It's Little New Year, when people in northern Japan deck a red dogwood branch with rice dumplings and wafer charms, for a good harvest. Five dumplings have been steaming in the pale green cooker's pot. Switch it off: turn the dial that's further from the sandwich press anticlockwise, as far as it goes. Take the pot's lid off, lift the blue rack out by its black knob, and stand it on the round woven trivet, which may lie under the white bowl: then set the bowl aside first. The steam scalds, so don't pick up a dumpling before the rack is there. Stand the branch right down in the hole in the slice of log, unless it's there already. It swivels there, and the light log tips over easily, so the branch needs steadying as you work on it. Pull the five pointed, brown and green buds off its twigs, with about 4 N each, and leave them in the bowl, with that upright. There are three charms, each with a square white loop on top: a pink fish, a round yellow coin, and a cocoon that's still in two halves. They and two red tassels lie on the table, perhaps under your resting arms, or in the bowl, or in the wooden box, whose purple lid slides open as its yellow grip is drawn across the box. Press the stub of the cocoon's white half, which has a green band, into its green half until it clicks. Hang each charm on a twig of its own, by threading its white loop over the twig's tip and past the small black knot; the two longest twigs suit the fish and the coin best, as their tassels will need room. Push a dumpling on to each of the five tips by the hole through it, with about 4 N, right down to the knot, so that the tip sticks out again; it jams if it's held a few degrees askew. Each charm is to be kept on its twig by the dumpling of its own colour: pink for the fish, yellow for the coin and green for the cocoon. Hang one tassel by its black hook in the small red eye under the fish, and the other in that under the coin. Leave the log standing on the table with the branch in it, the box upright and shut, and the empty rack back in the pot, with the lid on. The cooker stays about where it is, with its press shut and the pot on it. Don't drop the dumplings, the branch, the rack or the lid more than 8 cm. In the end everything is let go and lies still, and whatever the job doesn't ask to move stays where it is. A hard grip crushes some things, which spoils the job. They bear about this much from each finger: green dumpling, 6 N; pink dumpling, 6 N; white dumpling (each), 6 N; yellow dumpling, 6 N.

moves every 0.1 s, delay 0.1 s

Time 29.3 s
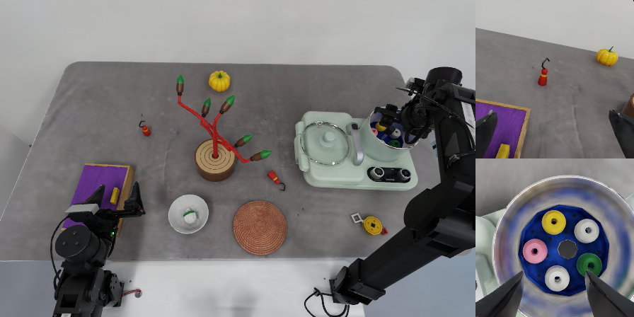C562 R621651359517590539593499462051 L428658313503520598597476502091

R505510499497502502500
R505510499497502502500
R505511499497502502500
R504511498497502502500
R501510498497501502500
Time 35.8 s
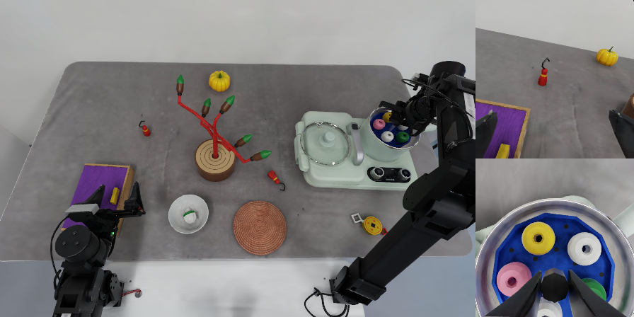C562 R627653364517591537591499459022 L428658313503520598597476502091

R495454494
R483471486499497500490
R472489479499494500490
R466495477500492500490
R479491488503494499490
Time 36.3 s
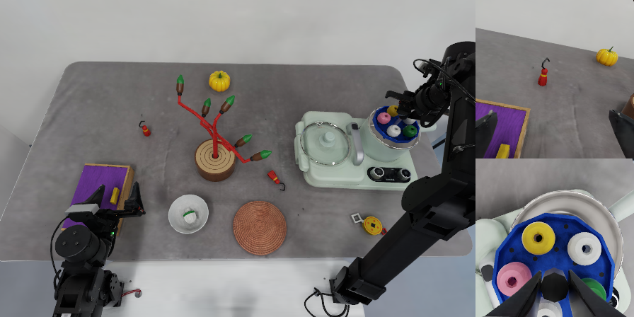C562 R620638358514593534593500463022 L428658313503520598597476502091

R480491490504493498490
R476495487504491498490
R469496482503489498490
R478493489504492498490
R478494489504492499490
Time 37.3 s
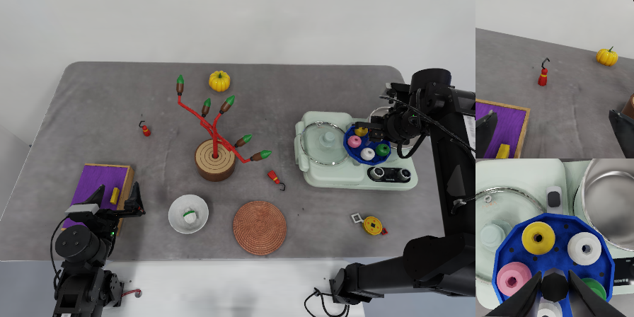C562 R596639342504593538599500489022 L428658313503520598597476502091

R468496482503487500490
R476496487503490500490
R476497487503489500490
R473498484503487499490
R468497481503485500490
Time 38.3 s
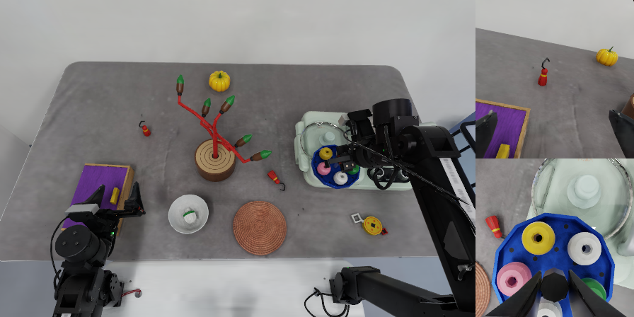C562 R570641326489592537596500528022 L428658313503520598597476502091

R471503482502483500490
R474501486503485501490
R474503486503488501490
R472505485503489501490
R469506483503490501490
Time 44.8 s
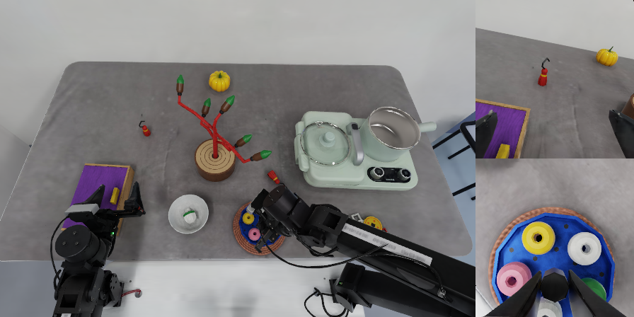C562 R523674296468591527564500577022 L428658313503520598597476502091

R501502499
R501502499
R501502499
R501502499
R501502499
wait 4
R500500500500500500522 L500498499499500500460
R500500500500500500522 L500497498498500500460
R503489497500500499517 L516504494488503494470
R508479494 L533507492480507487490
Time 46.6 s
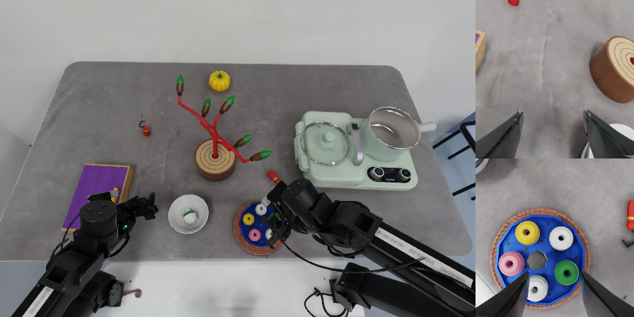C562 R532660297468589533570499571042 L444666308521563575591459510047

R540477511502521502500 L527502492469498495500
R540477511502522502500 L527503492469496499500
R539477511502523501500 L527503491469495502500
R539477511503522501500 L528503490470494507500
R539477511503521501500 L529504489471493510500
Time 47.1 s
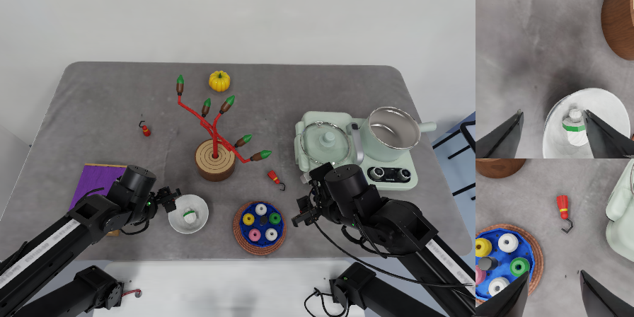C562 R548649304476585547588500547042 L456670305521590537589467531047

R539477511502518501500 L534506488474492514500
R538477510502516500500 L539508487475491518500
R522488504500508500500 L524504492486494512500
R507498499 L505499497495496506500
R500503496 L497494500499498502500
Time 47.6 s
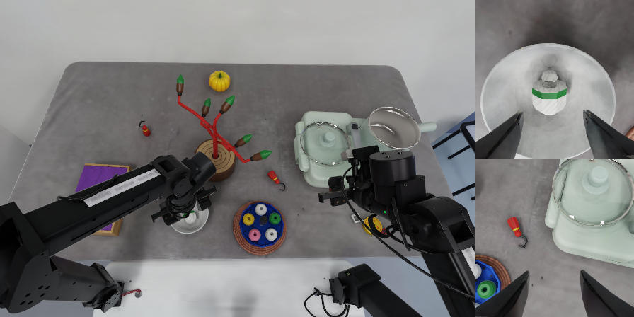C562 R565637310489581557598499519042 L472675300500600498589501546047

R500503497 L500495503
R500502497 L500495504
R500502498 L501495504
R500502498 L501495503
R500502498 L501495503
R500502497 L500496503
R500502497 L500496503
R500502498 L501496503
R500502498 L501495502
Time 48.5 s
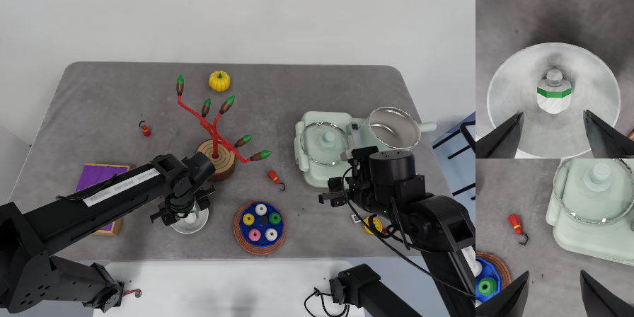C562 R565637309489582556598499520042 L472675300499600498588502547047

R500502498 L501496502
R500502498 L501496503
R500502498 L501496503
L501495503
L501496503
L501496502
L500496502
L501496502
L500500503494502498494
L499505504488504494494
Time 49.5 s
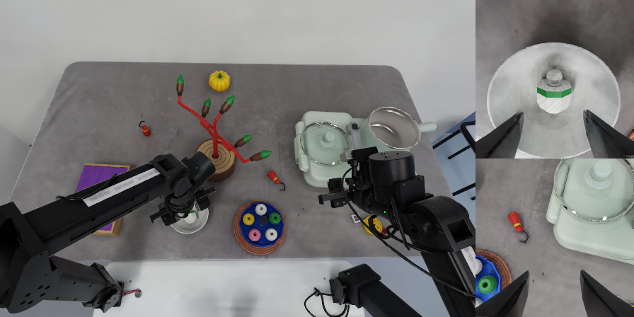C562 R565638309489582556598499520042 L472675300500600497588502547046

L500510503488504494500
L502511501492504495500
L503506501496503497500
L502506501
L502507500
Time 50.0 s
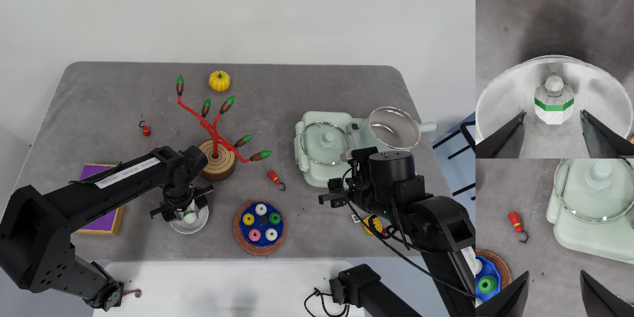C562 R565638309489582556598499520042 L471680300507598483590501544042

L501508500
L501504501
L502503501
L502504501
L502506500
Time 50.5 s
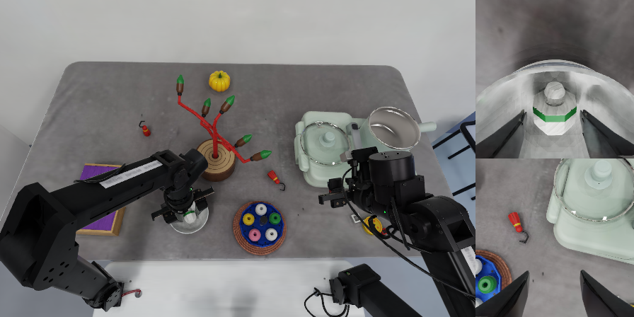C562 R565638309489582556598499520042 L471684300507598483590501544042

L502506501
L502504501
L502501501
L501499501
L501498501
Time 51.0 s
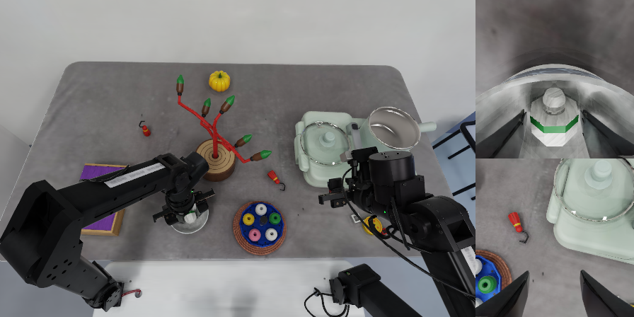C562 R565638309489582556598499520042 L472687299507598483590501543042

L501498501
L501498502
L501498502
L501498502
L501498502
L501498502500500501492
L501498501500500501492
L500498501500500500484
L500499501500500500484
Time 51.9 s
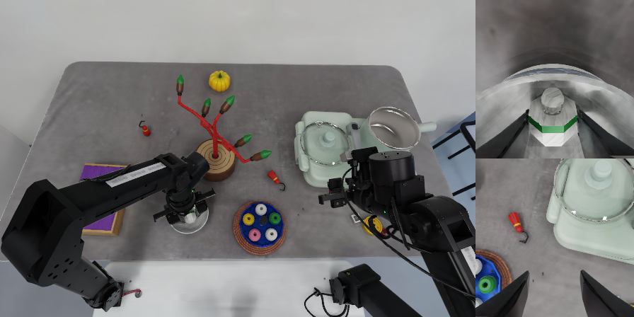C562 R565638309489582556598499520042 L472687299507598483590501543035

L500499501500500501484
L500499501500500501492
L500499501500500501492
L500499501501500500492
hold
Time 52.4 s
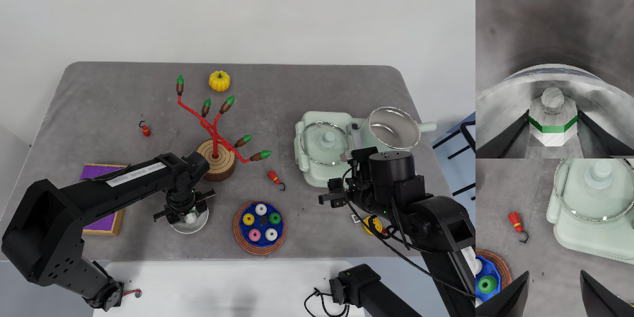C562 R565638309489582556598499520042 L472686299507598483590501543034

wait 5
L499483502
L499468504
L509458489500501501490
L517459472498502501490
L524474465498503501490
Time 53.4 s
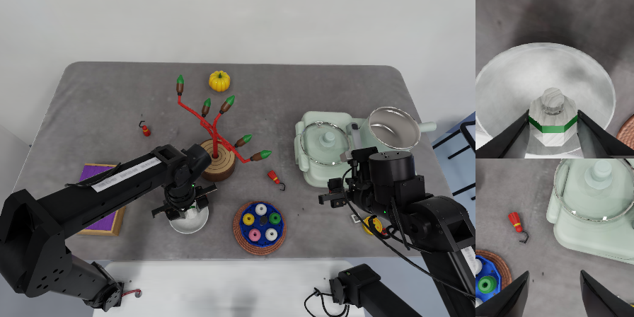C562 R565638309489582556598499520042 L475675298507599485591500542034

L526490470
L527499473499501501490
L527511480
L524520486
L520523491499500500490
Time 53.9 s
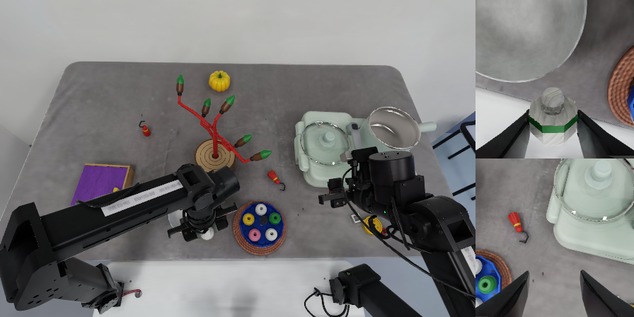C562 R565638309489582556598499520042 L487673285505599484593502538034

L512514494
L507514497
L503516498
L502517498
L502510499
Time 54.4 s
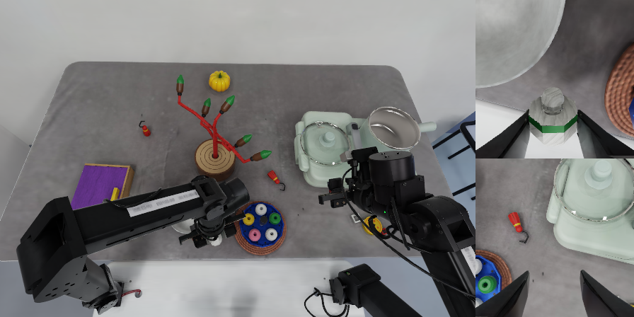C562 R565638309489582556598499520042 L491680283504599484593502537034

L502508499
L501509499
L500510499
L500510499
L501509499
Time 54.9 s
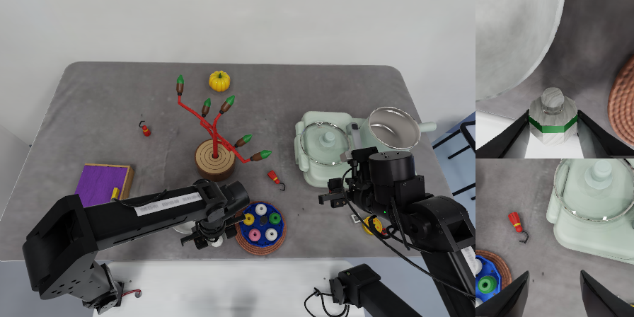C562 R565638309489582556598499520042 L492684283505599484593502538034

L500509499
L500507499
L500505499
L500503499
L500502499
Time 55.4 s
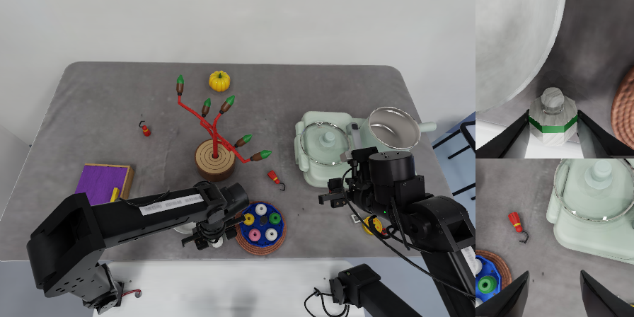C562 R565638309489582556598499520042 L492687283505599484593502538034

hold
hold
hold
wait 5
L500500500500500500520
L500500500500500500520
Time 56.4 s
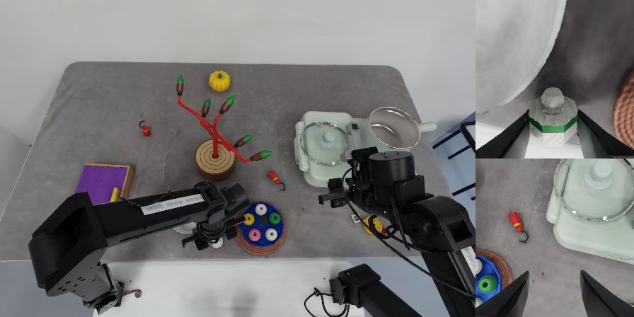C562 R565638309489582556598499520042 L492687283505598483593502538036

L500500500500500500513
hold
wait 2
L499486502
L497471505
L497461513503500500500
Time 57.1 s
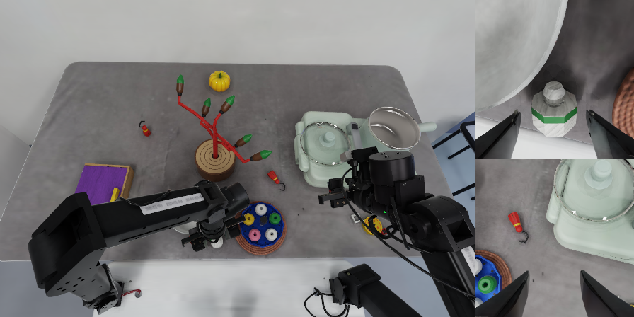C562 R565638309489582556598499520042 L492685283504598483593503538052

L495459519505500501500
L493459528509501504500
L492457536513501506500
L492458538517501508500
L491460538518501509500
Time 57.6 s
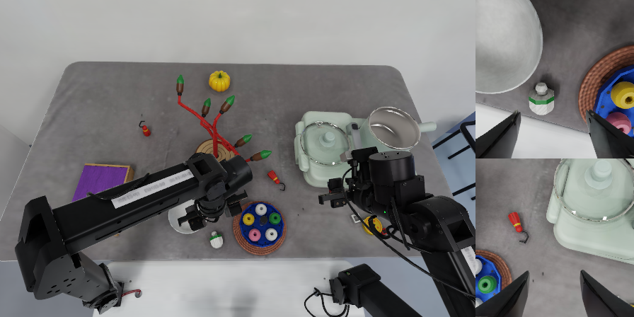C562 R565638309489582556598499520042 L491664295502600496592500539052

L491463536518501510500
L492463535519500510500
L492465534519500510500
L493466533519500509500
L494470530519499509500
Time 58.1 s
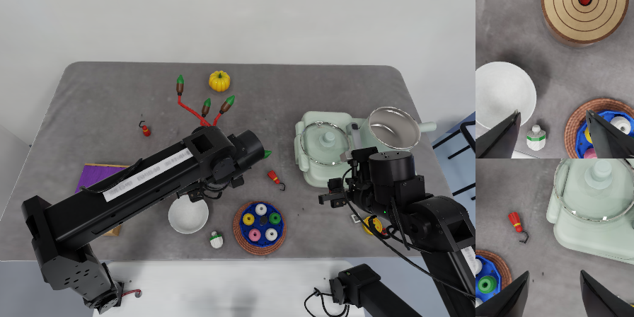C562 R565638309489582556598499520042 L490646311490596525592500539052

L495473528519499510500
L497477526519499510500
L497479525520498509500
L500479529518497508500
L502480532516497506500
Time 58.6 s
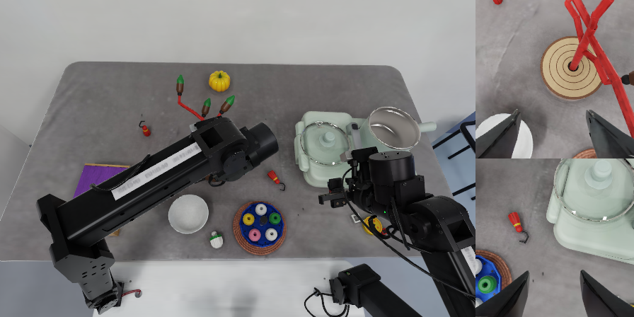C562 R565638309489582556598499520042 L489635323477583550591501541052

L501486526512498505500
L503495521509499504500
L506502518507499504500
L507505516506499503500
L505503514505500502500
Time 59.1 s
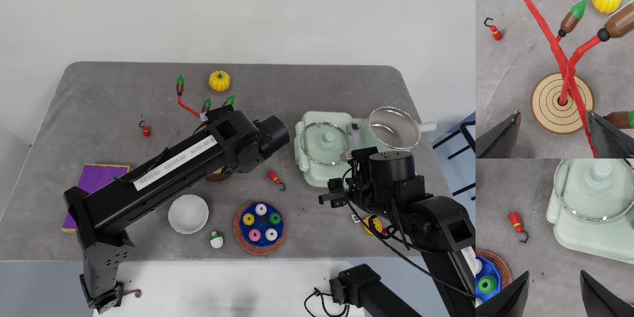C562 R565638309489582556598499520042 L491633332470574560590501543052

L504500512505500501500
L503500511505500502500
L504502510504500502500
L504502509504500502500
L503501509504499502500
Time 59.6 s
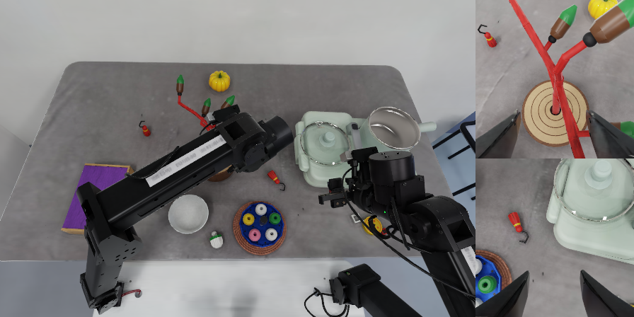C562 R565638309489582556598499520042 L493635336469571563590501543052

L502499509504499501500
L501498506
L500497504
L500497504
L500497503
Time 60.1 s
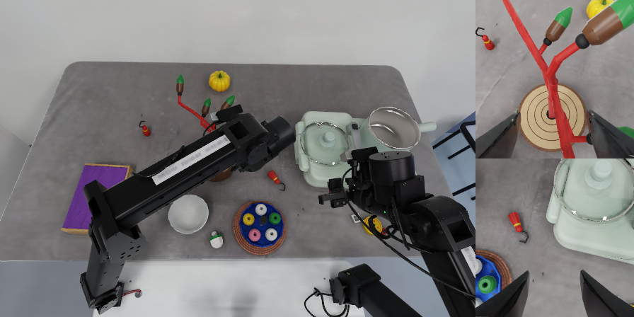C562 R565638309489582556598499520042 L494636338468569565590501544052

L499498503
L499498503
L499498503
L499498503
L499498503
L499498503
L499498503
L499498503
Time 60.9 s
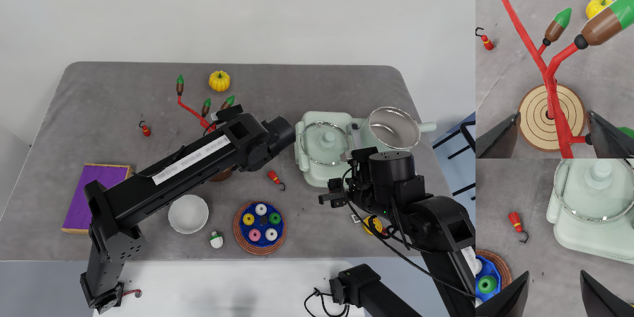C562 R565638309489582556598499520042 L494636338468569565590500544052

L499498502
hold
hold
hold
L498506504
L497511506501501501500
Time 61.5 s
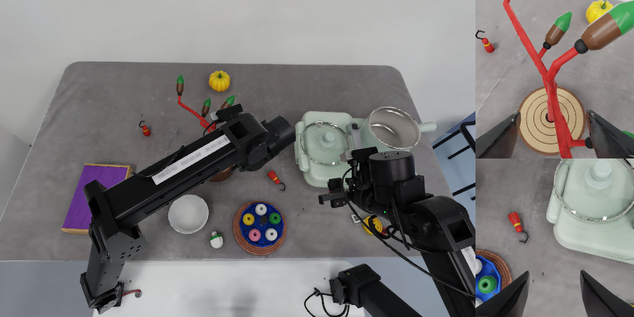C562 R565638309489582556598499520042 L494636338467568566590500544052

L496512507
L498505505
L499503504
L499503504
L498505504
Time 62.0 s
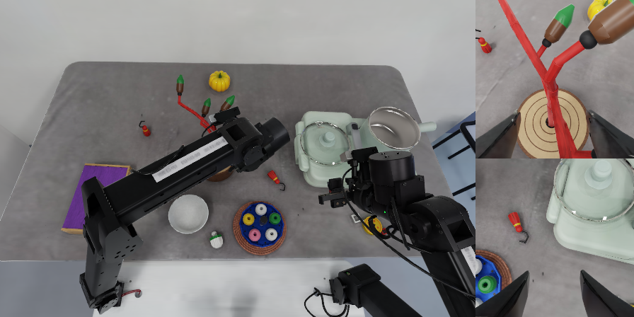C562 R565638309489582556598499520042 L493641341467567566590501544052

L498505504
L498504504
L499503503
hold
hold
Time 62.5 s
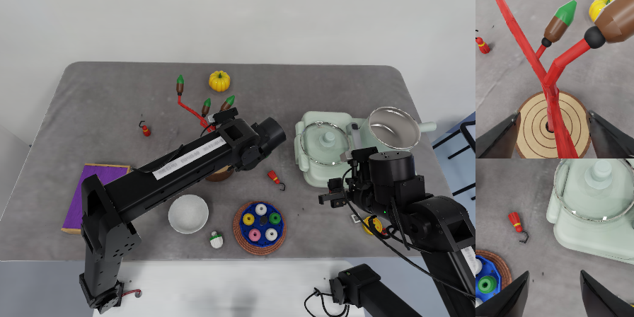C562 R565638309489582556598499520042 L492644343467567566590501544052

hold
hold
hold
L500500500500500500460
L500500500500500500460
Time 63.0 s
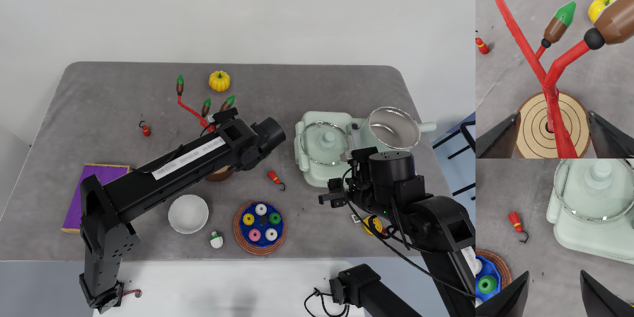C562 R565638309489582556598499520042 L492643343467567567590501544045

L500500500500500500463
L500500499500500500482
L501500499500500499493
L501500500500500499493
L501500500500500500493
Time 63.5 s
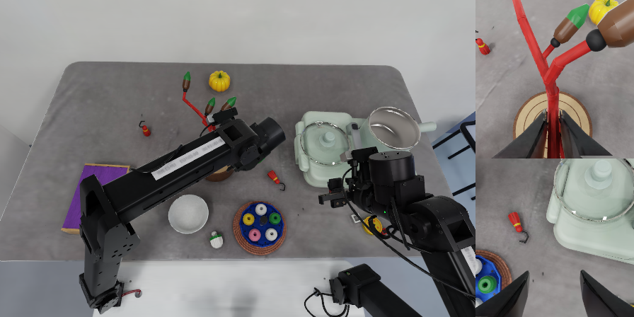C562 R565638309489582556598499520042 L492643343467567567590501544008

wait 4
L500500499500507499493
L499500499500513500493
L500500499499517500493
L500500500499518500493
L500500500499518500494
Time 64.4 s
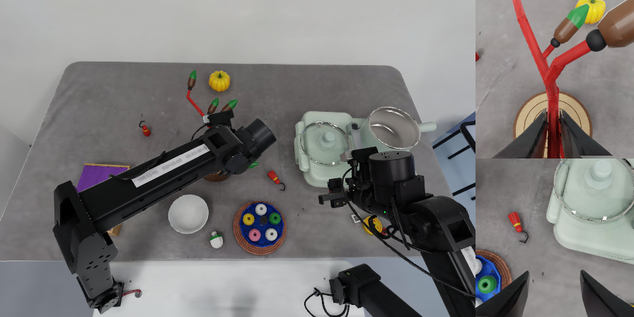C562 R565638309489582556598499520042 L491643342478567571595500530008

L500500499499519501493
L500500499500519501493
L500500499500519501493
L500500500499519501493
L500500500499519500493
